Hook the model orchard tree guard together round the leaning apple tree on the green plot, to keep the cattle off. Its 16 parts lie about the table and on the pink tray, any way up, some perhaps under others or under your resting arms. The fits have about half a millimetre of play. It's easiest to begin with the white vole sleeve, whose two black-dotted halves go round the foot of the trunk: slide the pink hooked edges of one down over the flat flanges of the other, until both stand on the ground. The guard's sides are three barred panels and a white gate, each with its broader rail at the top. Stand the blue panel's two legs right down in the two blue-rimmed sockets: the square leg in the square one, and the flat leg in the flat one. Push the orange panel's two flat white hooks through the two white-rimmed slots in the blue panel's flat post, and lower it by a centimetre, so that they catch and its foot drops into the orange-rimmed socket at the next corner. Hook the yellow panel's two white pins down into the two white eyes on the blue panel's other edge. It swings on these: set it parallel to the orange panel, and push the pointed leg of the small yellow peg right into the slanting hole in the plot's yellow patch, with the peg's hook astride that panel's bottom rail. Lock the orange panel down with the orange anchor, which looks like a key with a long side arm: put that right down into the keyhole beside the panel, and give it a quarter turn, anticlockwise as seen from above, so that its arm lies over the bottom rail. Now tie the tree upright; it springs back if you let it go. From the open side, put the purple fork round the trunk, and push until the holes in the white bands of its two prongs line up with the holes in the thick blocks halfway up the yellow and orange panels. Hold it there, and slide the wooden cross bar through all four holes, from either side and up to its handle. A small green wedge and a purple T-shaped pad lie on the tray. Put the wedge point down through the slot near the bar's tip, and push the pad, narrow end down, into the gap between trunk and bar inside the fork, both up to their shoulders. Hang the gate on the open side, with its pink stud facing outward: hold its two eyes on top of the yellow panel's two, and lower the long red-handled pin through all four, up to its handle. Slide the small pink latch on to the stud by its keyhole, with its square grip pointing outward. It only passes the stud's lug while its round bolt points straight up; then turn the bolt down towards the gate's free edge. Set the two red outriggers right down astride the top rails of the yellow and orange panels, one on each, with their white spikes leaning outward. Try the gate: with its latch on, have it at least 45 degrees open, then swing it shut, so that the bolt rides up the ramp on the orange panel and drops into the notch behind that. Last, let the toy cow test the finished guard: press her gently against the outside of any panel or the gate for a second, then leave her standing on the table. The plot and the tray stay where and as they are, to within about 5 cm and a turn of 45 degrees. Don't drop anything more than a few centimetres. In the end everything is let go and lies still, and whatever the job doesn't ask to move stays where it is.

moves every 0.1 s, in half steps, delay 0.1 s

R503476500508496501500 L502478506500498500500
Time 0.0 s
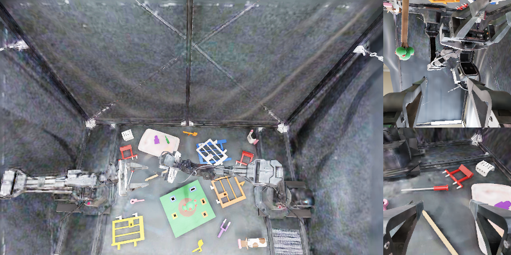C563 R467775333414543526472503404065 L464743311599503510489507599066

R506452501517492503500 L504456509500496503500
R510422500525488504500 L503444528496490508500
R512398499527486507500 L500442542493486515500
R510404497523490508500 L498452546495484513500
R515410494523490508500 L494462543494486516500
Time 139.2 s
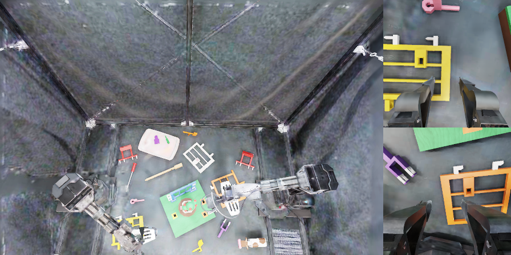C563 R556789289500600497526498403041 L450801260495596526598500519039

R509526499503492498500
R510524497503492498500
R510522497502492499500
R512520499502492499500
R510520500503492498500
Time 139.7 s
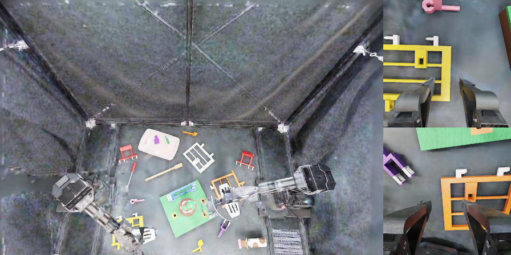C563 R556794289499600499532499405041 L450802260495596526598500519039

R510514500503494498500
R510510500
R511506502
R511506502
R510504500
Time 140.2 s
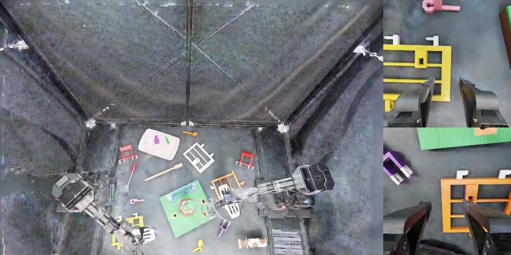C563 R556796288500600500535500406041 L450802260495596526598500519039

R510504500
R510504500
R511504502
R511504502
R508502501
R506502501
R506502501
R506500501
hold
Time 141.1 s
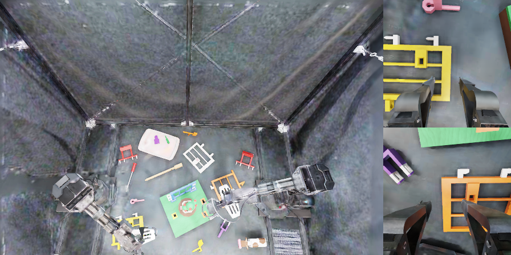C563 R558796289501600501535500406041 L450802260495596526598500519039

hold
hold
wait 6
R498506501
R500512500
R500514500
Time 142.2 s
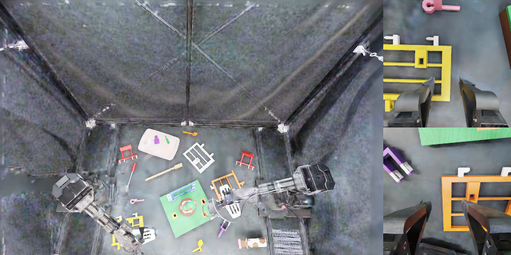C563 R558796289500600501535500406041 L450802260495596526598500519039

R500518500
R500520500
R498518501
R500518500
R500520500
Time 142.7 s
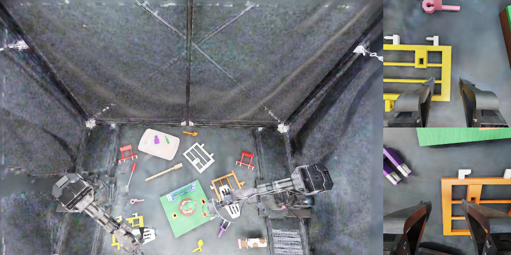C563 R558799289500600501535501406041 L450802260495596526598500519039

R500518500
R500518500
R500518500
R500518500
R500518500
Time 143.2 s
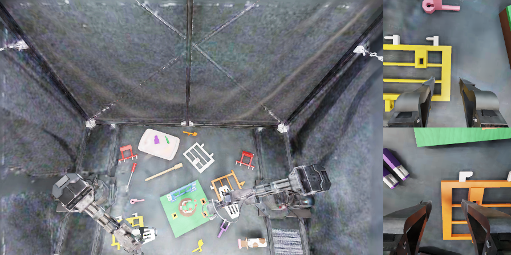C563 R558802288500600501535501406041 L450802260495596526598500519039

R500520500
R500516500
R501518502
R503520500
R502518499
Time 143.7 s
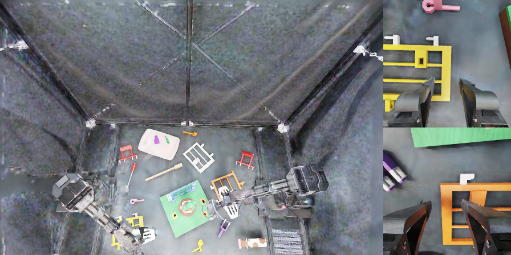C563 R558805288500600501535501406041 L450802260495596526598500519039

R501518502
R501520502
R501516502
R501514502
R501514502
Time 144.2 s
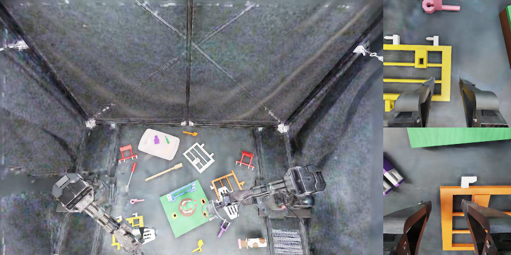C563 R558808288500600501535501406041 L450802260495596526598500519039

R501512502
R503508500
R503506500
R500504500
R501504502
R501504502
R501504502
R501504502
R501504502
hold
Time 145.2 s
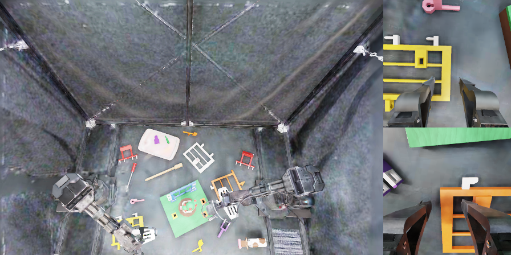C563 R558810288500600501535500406041 L450802260495596526598500519039

hold
hold
R500502500499502498460
R500500500499502498460
R500500500500502500474
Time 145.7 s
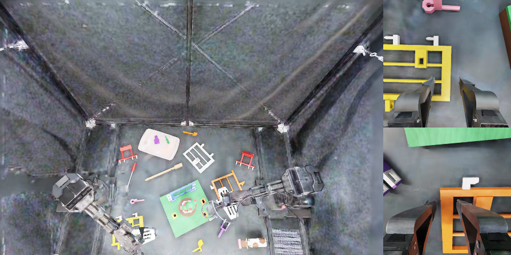C563 R558810288501600501535500406018 L450802260495596526598500519039

R497498500498500501483
R498498501498500501483
R498498501498502501483
hold
hold
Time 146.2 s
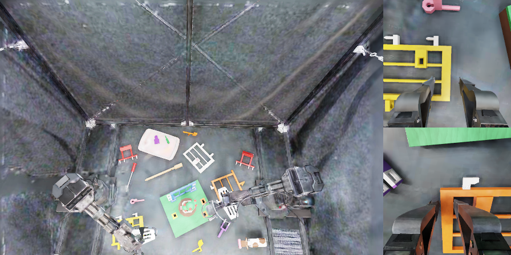C563 R558810288501600500535500406018 L450802260495596526598500519039

hold
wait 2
R500476500
R500452500
R470430514498504514490
R435418527494506529490
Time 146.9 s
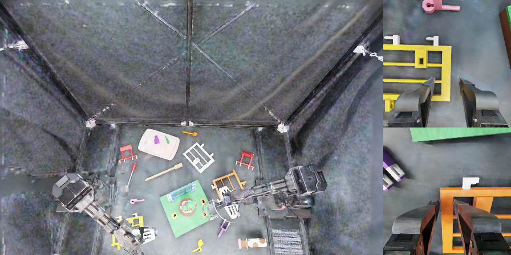C563 R558804289500600499534499406018 L450802260495596526598500519039

R428418527486516532490
R435424519480522527490
R445430510475526523490
R452434502471526521490
R456436497470526519490
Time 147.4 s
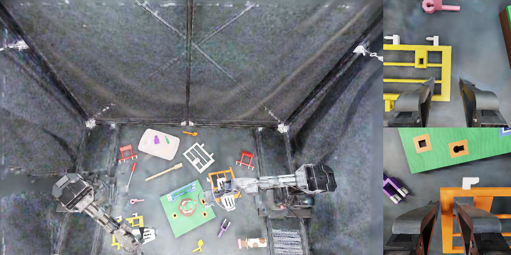C563 R547790293481597486519490402018 L450802260495596526598500519039

R456436497470526519490
R457438494468524518490
R458436493467522519490
R460436492466522517490
R461436494465522520490
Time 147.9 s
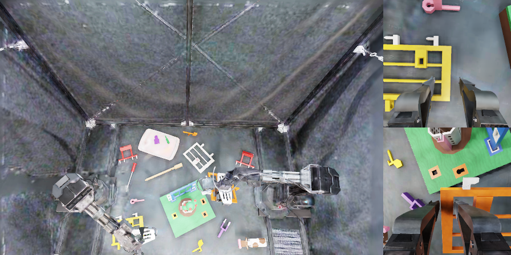C563 R540781291467589470504469405018 L450802260495596526598500519039

R472454495478514514490
R483470497490506510490
R488482497
R489486498
R492488499
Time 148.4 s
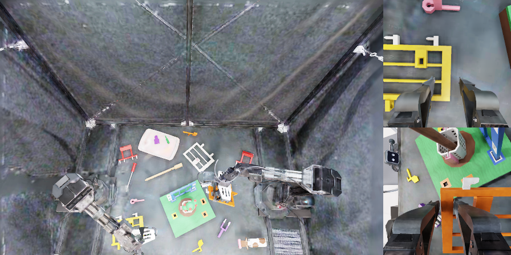C563 R537775291459583462498457410018 L450802260495596526598500519039

R492488499
R492488499
R492488499
R492488499
R492488499
R493490500
R493492500
R496494501
R497496500
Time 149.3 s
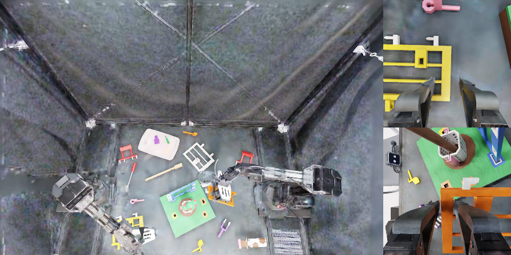C563 R536774291458582462499458409018 L450802260495596526598500519039

R497496500
hold
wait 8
R498494497493502500490
R494486495488506504490
R492482496482508506490
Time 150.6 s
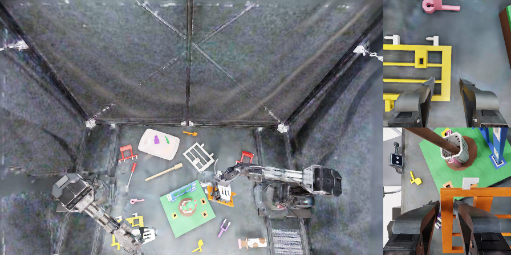C563 R536772290457580459499455411018 L450802260495596526598500519039

R490478500482510506490
R490472497474514509490
R488466494469518512490
R490466493464520511490
R494472492461518511490
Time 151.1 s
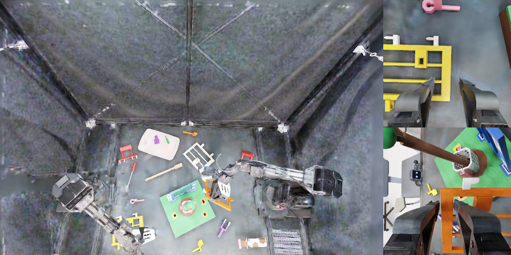C563 R532765289446567450495438422018 L450802260495596526598500519039

R499478491460518509490
R500482490460518509490
R500482493460518509490
R500484493460518509490
R497482495461520511490
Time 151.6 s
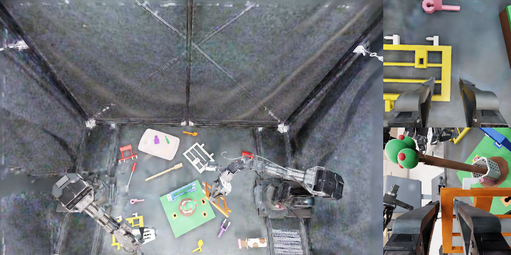C563 R530759287434548442493419442018 L450802260495596526598500519039

R494482499461520511490
R492480499459520512490
R491482501459520512490
R489490498460520509490
R486492498460520509490
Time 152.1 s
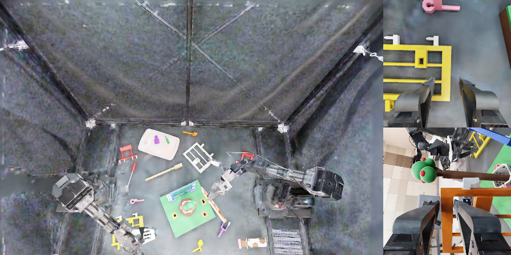C563 R527752288420521444496405470018 L450802260495596526598500519039

R484500494459518507490
R480506490459518507490
R483520497470512502490
R487528507480508500490
R494532512487504499490
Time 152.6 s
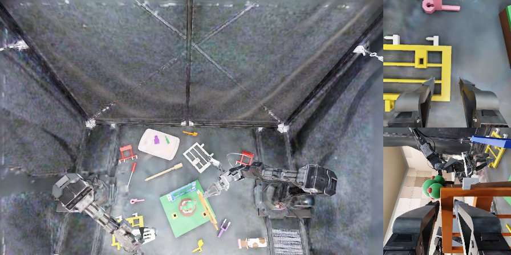C563 R521752289412503452500400494018 L450802260495596526598500519039

R497530510492502499490
R500526507493502497490
R500524510493504497490
R500522510494502499490
R501524509494502499490
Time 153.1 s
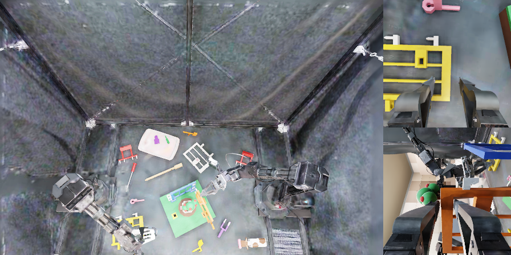C563 R519756291412500453500400498018 L450802260495596526598500519039

R503520510
R503514505
R505510504
R506508501
R506506501
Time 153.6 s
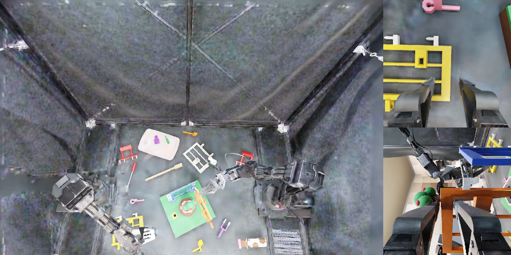C563 R519757292411500454500400500018 L450802260495596526598500519039

R504506499
R506506498
R506506498
R506506498
R506506498
R506506498
R506506498
R506506498
R506506498
R506506498
R506506498
R506506498
R506506498
R506506498
R503506498
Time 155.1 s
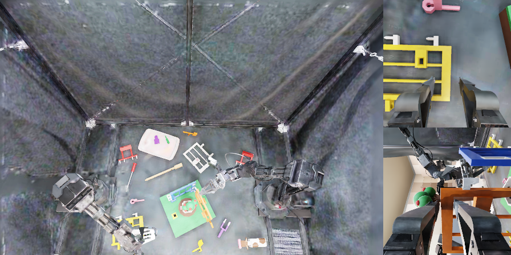C563 R519758293411500454501400500018 L450802260495596526598500519039

R503504498
R503504498
R503504498
R503504498
R503504498
R503504498
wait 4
R500504503
R499510506
